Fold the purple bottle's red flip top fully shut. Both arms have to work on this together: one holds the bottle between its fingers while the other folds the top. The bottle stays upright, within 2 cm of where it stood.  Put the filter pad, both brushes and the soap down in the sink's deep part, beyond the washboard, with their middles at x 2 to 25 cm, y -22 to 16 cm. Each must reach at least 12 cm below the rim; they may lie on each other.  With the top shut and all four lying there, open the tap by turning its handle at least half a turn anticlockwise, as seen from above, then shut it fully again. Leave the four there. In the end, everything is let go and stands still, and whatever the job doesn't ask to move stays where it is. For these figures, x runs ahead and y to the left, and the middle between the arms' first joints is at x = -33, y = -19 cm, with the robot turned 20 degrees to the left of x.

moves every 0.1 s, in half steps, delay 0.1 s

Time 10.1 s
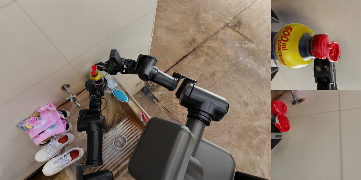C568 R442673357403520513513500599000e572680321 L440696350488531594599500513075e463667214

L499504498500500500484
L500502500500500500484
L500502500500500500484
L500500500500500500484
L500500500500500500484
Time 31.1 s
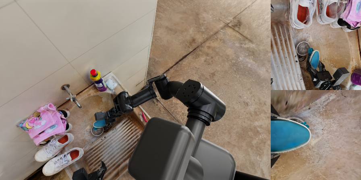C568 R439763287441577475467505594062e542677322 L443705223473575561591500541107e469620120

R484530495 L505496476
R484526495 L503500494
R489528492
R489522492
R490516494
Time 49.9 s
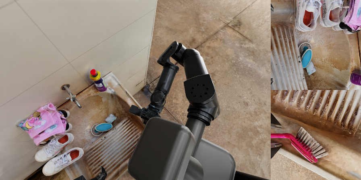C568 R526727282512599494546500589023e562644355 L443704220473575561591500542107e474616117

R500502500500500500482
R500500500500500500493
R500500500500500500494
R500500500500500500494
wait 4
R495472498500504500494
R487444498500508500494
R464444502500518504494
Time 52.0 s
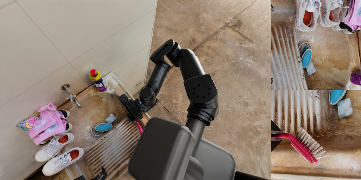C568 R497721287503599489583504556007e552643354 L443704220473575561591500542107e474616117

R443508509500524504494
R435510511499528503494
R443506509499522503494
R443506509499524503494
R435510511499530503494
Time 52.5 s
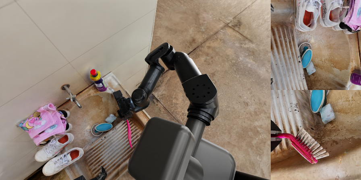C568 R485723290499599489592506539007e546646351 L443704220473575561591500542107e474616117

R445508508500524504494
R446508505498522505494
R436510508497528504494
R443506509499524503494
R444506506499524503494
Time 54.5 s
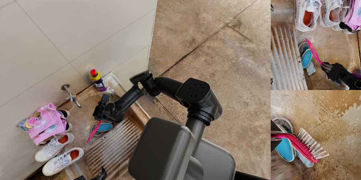C568 R439751293484598494596514475007e522667321 L443704220473575561591500542107e474616117

R495548487
R494536490
R493534492
R496534493
R496528493
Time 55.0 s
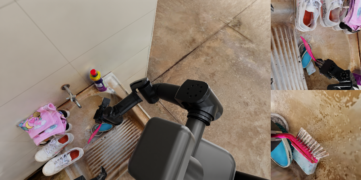C568 R438762291484599494595514473007e520671313 L443704220473575561591500542107e474616117

R497522495
R499518494
R499514494
R499512494
R497512495
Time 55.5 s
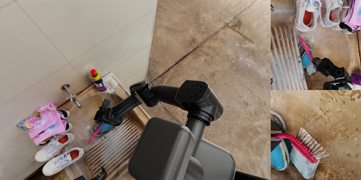C568 R437766291484599494595514473007e518671310 L443704220473575561591500542107e474616117

R498512497
R498512497
R500508496
R500502496500500500526
R501500497500500500526
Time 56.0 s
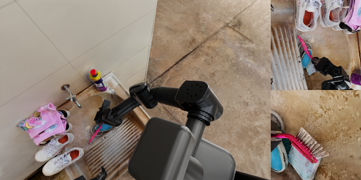C568 R437769290484599494595513473010e517671308 L443704220473575561591500542107e474616117

R499500498500500500521
R499500498500500500507
hold
hold
hold
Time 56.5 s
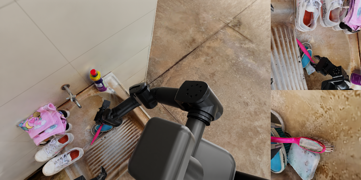C568 R437769290484599494595513473032e518671310 L443704220473575561591500542107e474616117

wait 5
R508454502502492503500
R515408506505484504500
R514390513507478508500
R509392516510474510500
R508400514513470511507
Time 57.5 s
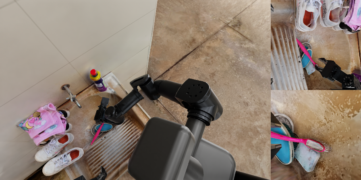C568 R440750291481598496598518487032e523668322 L443704220473575561591500542107e474616117

R505402513513466511507e526472559
R504404516513464511510e526470554
R504406516511466512506
R504404516512466514508
R504404516514466513506
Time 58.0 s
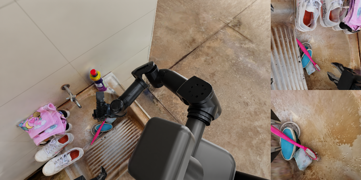C568 R441726293472596499594528520043e528659336 L443704220473575561591500542107e474616117

R503404517514466513509
R500402516514466513506
R498404517514466513508
R496406518514466513506
R493408520513466511508
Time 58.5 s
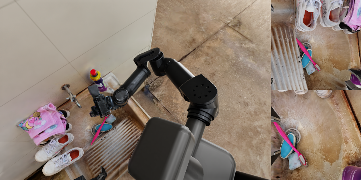C568 R442704296463593500579532552055e531646346 L443704220473575561591500542107e474616117

R488406520513466511505
R479394523512468514500
R474384526513468515500
R465384531515468515500
R459390532514468513500
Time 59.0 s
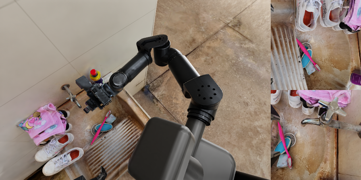C568 R438680300455589497556531577059e532633352 L443704220473575561591500542107e474616117

R450402533512470514500
R443414534512472514500e472458495
R447452528507484508500e470480487
R454480521
R466500512
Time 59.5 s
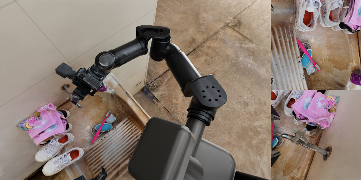C568 R427665306449586494538529588059e527623351 L443704220473575561591500542107e474616117

R472500511
R480500509
R483500507
R487500505
R489500504
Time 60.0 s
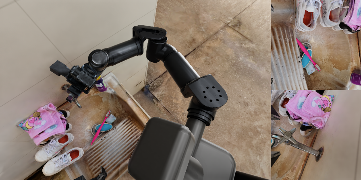C568 R421665308449586494538529588059e523623349 L443704220473575561591500542107e474616117

R489500504
R487500505
R490500506
R493500504
hold
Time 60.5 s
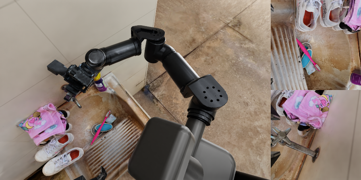C568 R419665310449586494538529588059e521622348 L443704220473575561591500542107e474616117

hold
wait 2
R492516498
R485530497503496501500
R485538494
R489532497
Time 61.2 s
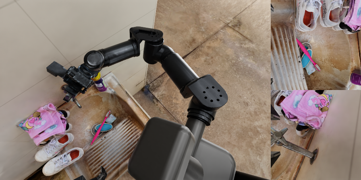C568 R416669309448585494536528589059e519623347 L443704220473575561591500542107e474616117

R494520497501498497500
R495516498
R492514498
R493514499
R495514498
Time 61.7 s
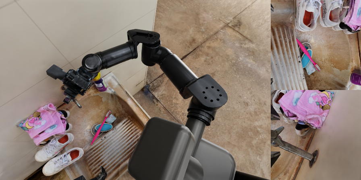C568 R414673309449586494536527589059e517624345 L443704220473575561591500542107e474616117

R495514498
R496512497
R496512497
R497508499500500500495
R500506500500500500495
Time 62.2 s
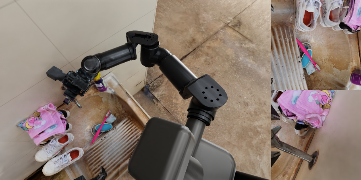C568 R413675309449586494536527589059e516625344 L443704220473575561591500542107e474616117

R500502500500500500490
R502502499500500500490
R502502499500500500490
R500502500500500500490
R501502502500502500490
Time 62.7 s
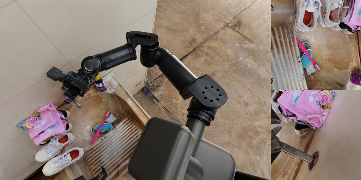C568 R413675308449586494535527589044e516625344 L443704220473575561591500542107e474616117

R501502502500502500490
R502500499500500500490
R500500500500500500490
R500500500500500500495
R500500500500500500495
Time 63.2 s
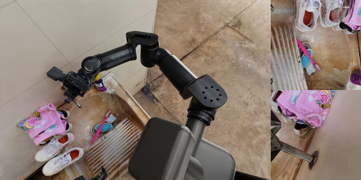C568 R413675309449586494536527589039e516625344 L443704220473575561591500542107e474616117

R500500500500500500495
R500500500500500500505
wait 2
R500500500510482501500
R500500500520466503500
R500500500526460501500
R500502500526458501500
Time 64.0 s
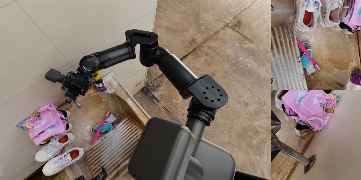C568 R413675309448585493517518597040e514622343 L443704220473575561591500542107e474616117

R500502500526458501500
R500500500527460503500
R500498500527462503505
R498496501524464502500
R498496501523464503500e492486493
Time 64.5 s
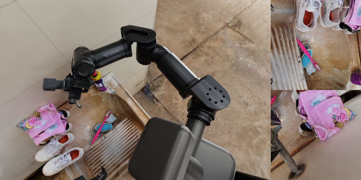C568 R413676309449586493481497598040e511615341 L443704220473575561591500542107e474616117

R497494499523464503500e495490496
R496494497523466503500
R496496497523466503500
R499496498521466500500
R499494498520466495500
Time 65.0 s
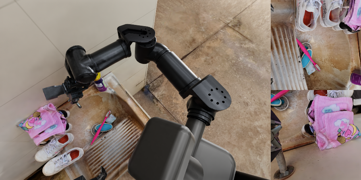C568 R413676309450587494452479585040e510611339 L443704220473575561591500542107e474616117

R498494497521466493500
R498494497521468493500
R498494497518468492500
R497494495517468493500
R497492495517466493500
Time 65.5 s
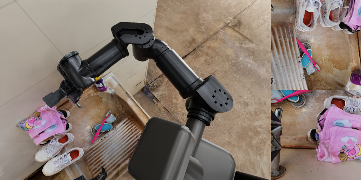C568 R414677309460591495429472564039e507603336 L443704220473575561591500542107e474616117

R497492495516466491500
R499492494514466492500
R499492494514466492500e495486491
R499492494514464492500e495490491
R498494492511464491500
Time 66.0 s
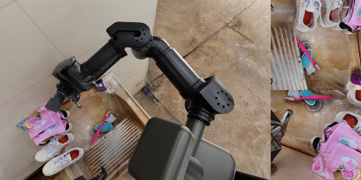C568 R414677310468595497412472539039e506599333 L443704220473575561591500542107e474616117

R498494492510464490500
R498494492510464490500
R498494492513454495500
R498494492514446501500
R498494492514442504500e510506513
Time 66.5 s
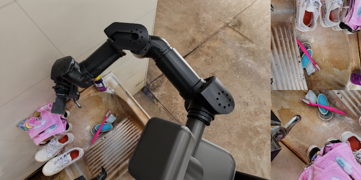C568 R414677310476597498403476497039e505597332 L443704220473575561591500542107e474616117

R500494491513440502500e508512514
R500496491512440500500
R501496493512440500500
R501498493513440502500
R502498495514440501500
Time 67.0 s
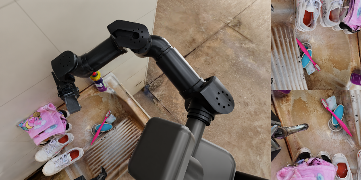C568 R414676309475597497420478445039e506599333 L443704220473575561591500542107e474616117

R502498495514440501500
R502500495514440501500e480518481
R499502498514442501505e476522477
R501502497513442499500
R499502498516440500500
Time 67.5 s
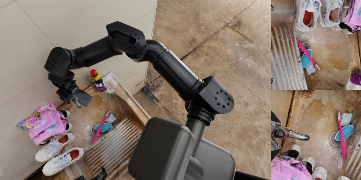C568 R414676309475597496461486409038e502601328 L443704220473575561591500542107e474616117

R499502498516438500500
R501502497511466499500
R501500497504492500500e494506494
hold
hold
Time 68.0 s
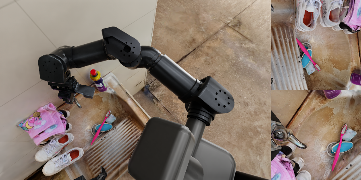C568 R414676309475597497486493401038e498601323 L443704220473575561591500542107e474616117

hold
hold
R502500499495526498500
R502500499487550498500
R502502499483560498500
R502502499483560498500
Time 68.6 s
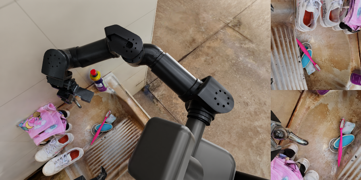C568 R414676309476597497458487410038e501603328 L443704220473575561591500542107e474616117

R502500499483558498500
R502500499484558500500e527520535
R502500499486558499500e522522531
R501500497483558498500
R501500497486558499500
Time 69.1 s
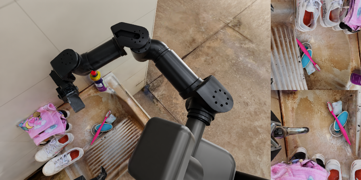C568 R414676309476597497418478447037e507606336 L443704220473575561591500542107e474616117

R502500499486556499500
R501500497486556499500
R501500497486558499500
R501500497487556498500
R501500497486554499500
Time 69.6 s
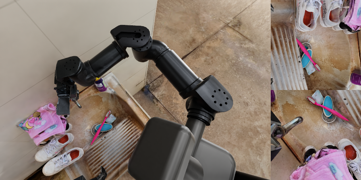C568 R414676309475597497403475499037e507608337 L443704220473575561591500542107e474616117

R501500497486546503500e496524497
R499502498488536507500e500528504
R499502498487534510500
R499502498487534510500
R499500498487532510500
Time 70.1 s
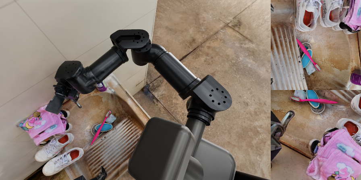C568 R414676309468595497411472536036e506613336 L443704220473575561591500542107e474616117

R499500498485532511500
R499500498485532511500
R499500498484532509500
R499500498483532510500
R499502498483532510500
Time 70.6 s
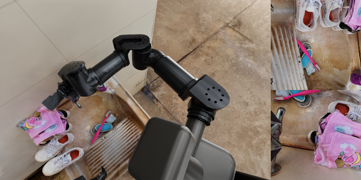C568 R413675309458591496429470563037e507622336 L443704220473575561591500542107e474616117

R501502497482530508500
R501502497480532509500
R499502498477532508500
R501502497477532508500
R501502497477534504500
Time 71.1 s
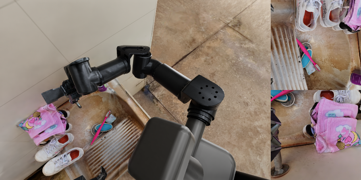C568 R413675309449586496452476584038e507634334 L443704220473575561591500542107e474616117

R501502497475536500500
R502502499473536497505
R502502499474536494500
R501504497475536496500
R501504497475536496500
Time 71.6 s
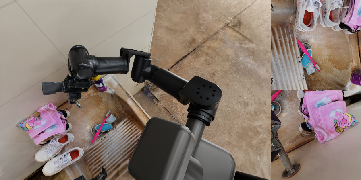C568 R413675309448585496482494598040e507639331 L443704220473575561591500542107e474616117

R501506497473538497505
R499506498470540496500e511528496
R499506498470542496500e519524510
R502508499475540496500
R503508498477534497500
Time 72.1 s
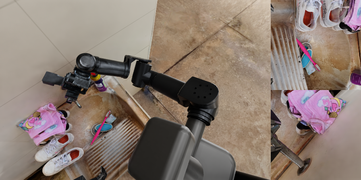C568 R413675309449586495514514598040e508645328 L443704220473575561591500542107e474616117

R503508498480530497500
R501506497485522497500e520508516
R501506497487516498500e519496526
R502504499495510498500
R502502499496508500505
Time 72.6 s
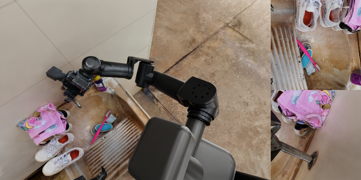C568 R413675309449586494535527589038e512649330 L443704220473575561591500542107e474616117

hold
Re506494510
Re504492511
hold
hold
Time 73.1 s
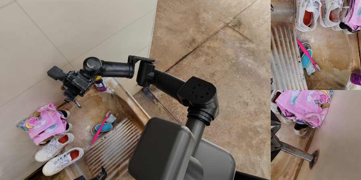C568 R413675309449586494538529588039e513649331 L443704220473575561591500542107e474616117

hold
R500500500500500500524
R500500500500500500524
R500498500500500500518
R498498501500500500505
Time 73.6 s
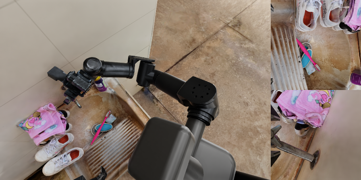C568 R413676308449586494538529588061e513649331 L443704220473575561591500542107e474616117

hold
hold
hold
R515476503
R530452504
R532438505
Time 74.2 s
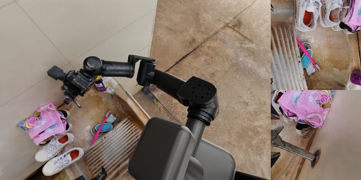C568 R416671309450586494538528588061e514648333 L443704220473575561591500542107e474616117

R533438506e523468542
R533436506e525458548
R536438514
R520462507
R505486502
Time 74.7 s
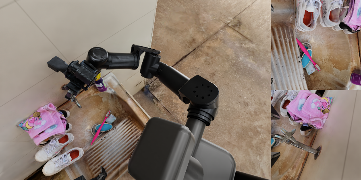C568 R424658310449586494538529588061e518643340 L443704220473575561591500542107e474616117

hold
hold
hold
hold
hold
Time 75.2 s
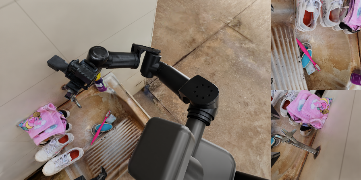C568 R424657310449586494538529588061e518642340 L443704220473575561591500542107e474616117

hold
hold
hold
hold
hold
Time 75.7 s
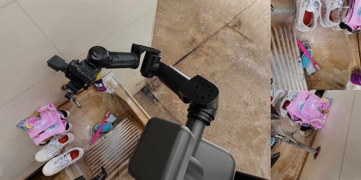C568 R424657310449586494538529588061e518642340 L443704220473575561591500542107e474616117

hold
hold
hold
hold
hold
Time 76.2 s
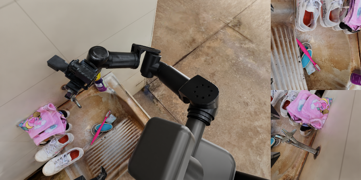C568 R424657310449586494538529588061e518642340 L443704220473575561591500542107e474616117

done
